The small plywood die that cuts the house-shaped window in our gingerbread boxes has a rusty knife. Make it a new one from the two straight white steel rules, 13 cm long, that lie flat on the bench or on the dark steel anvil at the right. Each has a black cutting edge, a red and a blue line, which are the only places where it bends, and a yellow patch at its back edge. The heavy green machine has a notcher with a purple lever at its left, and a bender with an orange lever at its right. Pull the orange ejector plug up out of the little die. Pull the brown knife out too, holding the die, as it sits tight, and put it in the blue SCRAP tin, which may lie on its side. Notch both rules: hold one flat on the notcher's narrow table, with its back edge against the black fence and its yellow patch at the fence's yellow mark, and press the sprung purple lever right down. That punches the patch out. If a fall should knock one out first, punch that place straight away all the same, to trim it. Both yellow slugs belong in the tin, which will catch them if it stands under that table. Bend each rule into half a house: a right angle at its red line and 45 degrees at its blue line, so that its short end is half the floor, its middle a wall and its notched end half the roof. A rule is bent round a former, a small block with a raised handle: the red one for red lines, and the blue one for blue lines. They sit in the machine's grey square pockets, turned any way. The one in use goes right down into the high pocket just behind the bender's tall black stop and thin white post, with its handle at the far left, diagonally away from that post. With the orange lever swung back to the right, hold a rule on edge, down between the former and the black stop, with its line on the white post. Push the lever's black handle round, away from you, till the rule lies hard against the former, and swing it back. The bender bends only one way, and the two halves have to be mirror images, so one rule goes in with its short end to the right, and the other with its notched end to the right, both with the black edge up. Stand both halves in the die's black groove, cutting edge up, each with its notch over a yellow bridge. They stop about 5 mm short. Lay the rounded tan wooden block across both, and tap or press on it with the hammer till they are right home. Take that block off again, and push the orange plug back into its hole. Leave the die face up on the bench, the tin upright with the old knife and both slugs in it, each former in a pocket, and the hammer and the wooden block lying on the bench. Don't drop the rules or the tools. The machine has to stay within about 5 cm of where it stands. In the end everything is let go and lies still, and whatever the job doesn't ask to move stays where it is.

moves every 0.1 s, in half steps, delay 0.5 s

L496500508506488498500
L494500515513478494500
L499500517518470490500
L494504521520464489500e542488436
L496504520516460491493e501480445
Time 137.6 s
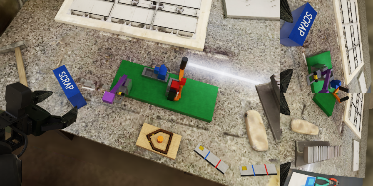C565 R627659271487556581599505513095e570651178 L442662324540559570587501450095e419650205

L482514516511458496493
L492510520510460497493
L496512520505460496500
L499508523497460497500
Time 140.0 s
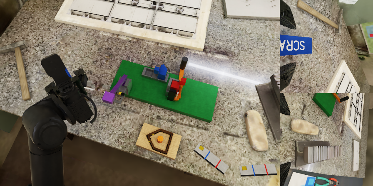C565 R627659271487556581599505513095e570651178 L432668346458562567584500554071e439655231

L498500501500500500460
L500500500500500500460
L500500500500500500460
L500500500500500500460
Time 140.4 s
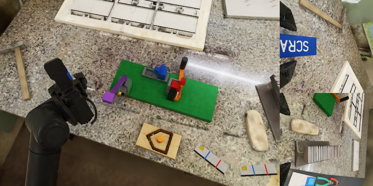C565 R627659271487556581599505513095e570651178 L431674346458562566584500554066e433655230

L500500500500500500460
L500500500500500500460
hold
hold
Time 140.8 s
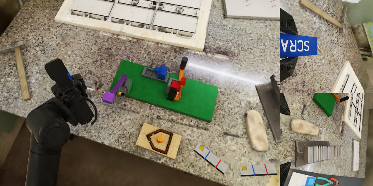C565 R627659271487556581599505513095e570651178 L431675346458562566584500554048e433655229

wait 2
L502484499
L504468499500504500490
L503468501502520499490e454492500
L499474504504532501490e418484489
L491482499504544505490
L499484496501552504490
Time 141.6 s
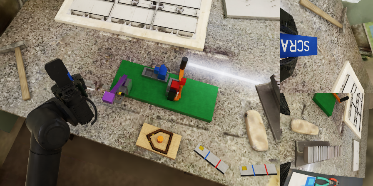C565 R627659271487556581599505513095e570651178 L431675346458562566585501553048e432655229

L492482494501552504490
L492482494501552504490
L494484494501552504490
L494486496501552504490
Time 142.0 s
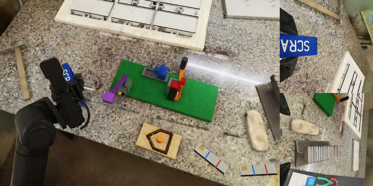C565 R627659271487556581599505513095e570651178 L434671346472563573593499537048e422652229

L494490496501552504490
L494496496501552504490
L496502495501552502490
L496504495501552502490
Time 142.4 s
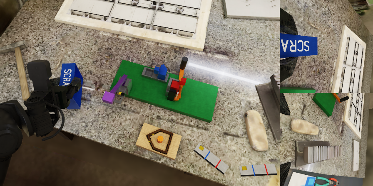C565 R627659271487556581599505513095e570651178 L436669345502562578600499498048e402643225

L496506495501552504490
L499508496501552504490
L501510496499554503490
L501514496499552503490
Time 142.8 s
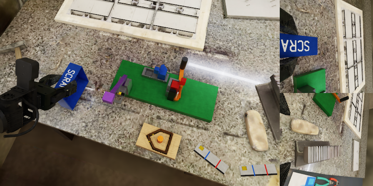C565 R627659271487556581599505513095e570651178 L438667344533562572591499459048e384627224

L498512501501546502490e496474554
L501508502501542502490e503484556
L502506506502526499490
L501506508502514499490
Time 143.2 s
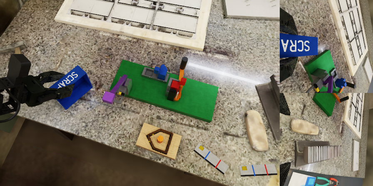C565 R627659271487556581599505513095e570651178 L439669341560562550564499424048e376613230

L501514504502506499490
L500516506
L502506506
hold
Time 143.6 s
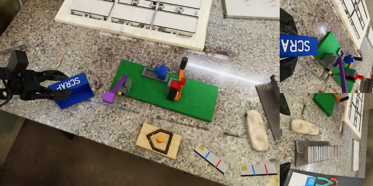C565 R627659271487556581599505513095e570651178 L440672340572563531540500408048e375608238

hold
hold
R478504505497494499500 L501500502500500500523
R457506510497488497500 L501500502500500500523
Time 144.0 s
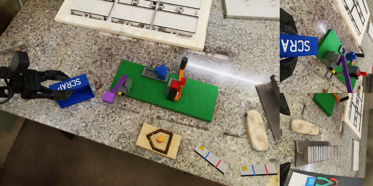C565 R627659271487556581599505513095e570651178 L440675341573562529538500407048e376609240

R419514516493478492491e505490456 L498500501500500500520
R393520520489470491491e514484445 L497502499500500500510
R376526519484464490486 L499476498
R373524523486464488489 L499450498
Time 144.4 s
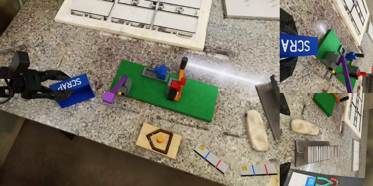C565 R627660271486557581599504513095e570651178 L440675341573562529538500407048e376609241

R370522526487464487487e535482478 L509446489
R368522526488464489491e547482491 L515460476501504502500
R368524522487462487487 L533480445499506503491
R369522524487462487491 L545490424499506503491
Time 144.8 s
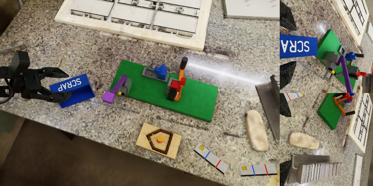C565 R610662275477562575596501529088e571649172 L440674341573562530538500407069e376609240

R372516527488462489488 L554498409497508503486
R371514529490462489492 L558500406497508503490
R373514531489462487495 L559500405499510503490
R373516531489462487500 L559502405499510504494
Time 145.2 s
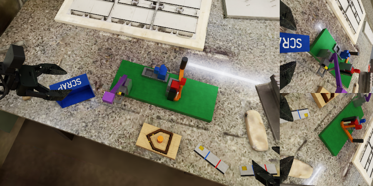C565 R585666280466570562586497551074e578646170 L442665338572563529537501407069e374606237

R374512533489462487500 L568508413499508504500e505514465
R374512533490462489500 L576512418497510503500e506514481
R383510534492466488500 L588522434497510503500
R390510532494468489500 L593530451499510504500
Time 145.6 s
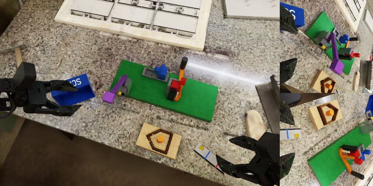C565 R559671284458578546570496571062e587645182 L453665321572565525532500405055e374608227

R416504525495474491500 L600538463499512503494
R439502520496482493500 L599542476497512503494
R471498514499492496500 L597546487497512505495
R487498506 L597544494499510504500
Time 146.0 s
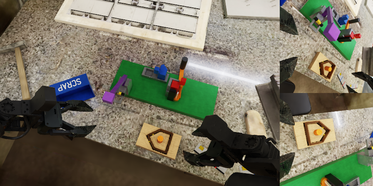C565 R535675289455585527550499587061e590642204 L466667305571567520527500404051e375611223

L585534497501508502500e562578547
L578526495500508500500
L544514498
L516502497
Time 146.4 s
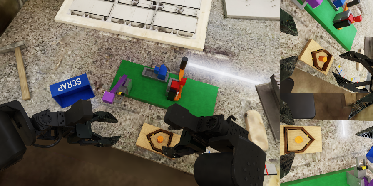C565 R519677293456588517536500593061e586640220 L485676299571569515521500402046e377613235

hold
hold
hold
R497520503500500500475 L511526503
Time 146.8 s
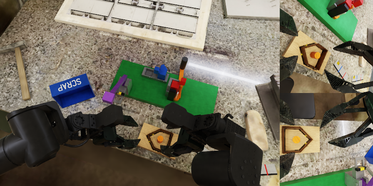C565 R519677293456588516536500593061e585640222 L500683298570571512516500401045e387625245

R492538507500500500475 L525550506
R490548501498500501481 L525548500
R491544499499500503493 L516534499
R495540497 L509522501
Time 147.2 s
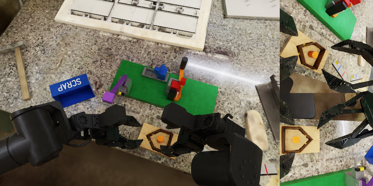C565 R519677293456588516535500593061e585640222 L501683298570570511516500401045e388626246

R499538496 L504520499
R499522496 L502510499
R499508496 L501506497
R502502499500502500463 L499506496
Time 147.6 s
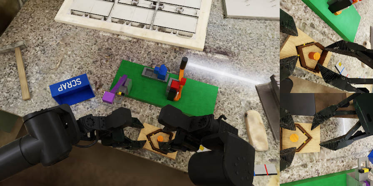C565 R517683295457588517535499594038e582642219 L505690299570571511516500401045e392630246

R502502499500502500463 L499504496
R502502499500500500472 L499506496
R500502500500500500482 L499506496
R500502500500500500482 L499504496
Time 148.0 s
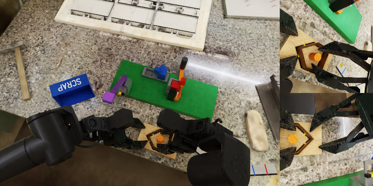C565 R517689295456588517535500594037e580644216 L506692299570570511516500401045e393631246

R499500498500500500482 L499504496
R501500497 L499506496
R502500499 L499506498
R500502500 L499504496
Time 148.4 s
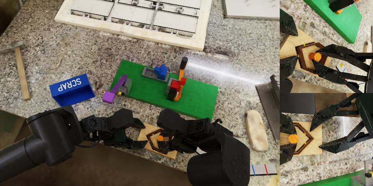C565 R517689295456588517535499594019e581644216 L506692299570570511516500401045e393631246

R500502500 L499504496
R499500498 L499506496
R501500497 L499506496
R502500499 L499504496
R500500500 L499504496
R500502500 L499506496
R501502497 L499506496
R501500497 L499504496
R500500500 L499504496
R502502499 L499506496
L499506496
L499504496
L499504496
L499506496
R502482499 L499506496
R500466500 L499504496
R501444502 L497504497
R503432501 L497506499
R515436508 L497506499
R526448508 L497504499
R556472509 L497504499
R579486510 L497506499
R613508510e563480454 L497506499
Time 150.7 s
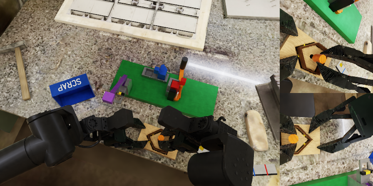C565 R517682294456588516536501593020e582642219 L506692299570570511516500401045e393631246

R628522507e567478442 L497504499
R647528511 L497504499
R644532508 L497506499
R630532506 L497506499
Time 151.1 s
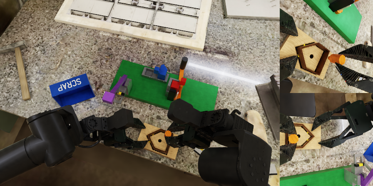C565 R524674295456588517534499594020e588638221 L506692299570570511516500401045e393631246

R618532506 L497504499
R578536502 L497504499
R546542500 L497506499
R514542498 L497506499
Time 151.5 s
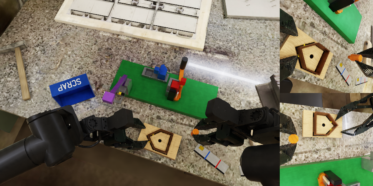C565 R548677297455588517534499594020e599634211 L506692299570570511516500401045e393631246

R506538498 L497504499
R497530499 L497504499
R495526497 L497506499
R495514497 L497506499
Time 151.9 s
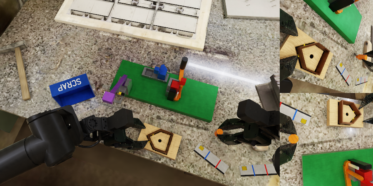C565 R568685299456588517535499594020e604632204 L506692299570570511516500401045e393631246

R495506497 L497504499
R496500499 L497504499
L497506499
R496500499 L497506499
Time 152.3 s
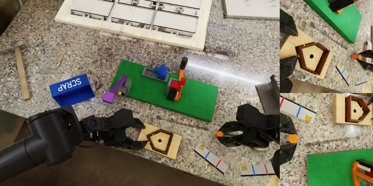C565 R570691299456588518536499593020e603633203 L506692299570570511516500401045e393631246

L497504499
L497504499
L497506499
L497506499
L497504499
L497504499
L497506499
L497506499
R500500500500500500524 L497504499
R500500500500500500524 L497504499
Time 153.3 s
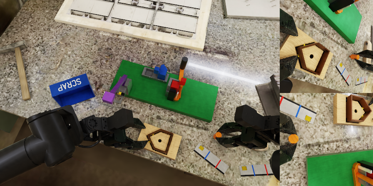C565 R569692299456588517535499594020e603633203 L506692299570570511516500401045e393631246

R500500500500500500521 L497506499
R500500500500500500509 L497506499
L497504499
L497504499
L497506499
L497506499
L497504499
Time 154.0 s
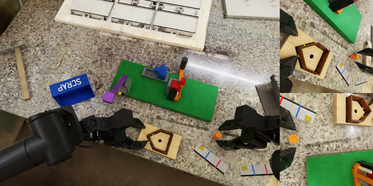C565 R569692299456588517535499594041e603633203 L506692299570570511516500401045e393631246

L497504499
R504474499 L497506499
R507448496 L497506499
R501444502 L497504499
R490456503 L497504499
R453478498503500503519 L497506499
R423494496504500507519 L497506499
R387508490503498510535 L497504499
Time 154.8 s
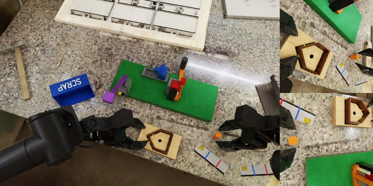C565 R568689298455588516535501594042e603633203 L506692299570570511516500401045e393631246

R370514490503498510526 L497504499
R360514489503498510527 L497506499
R358512490504498511516 L497506499
R370510490503498510509 L497504499
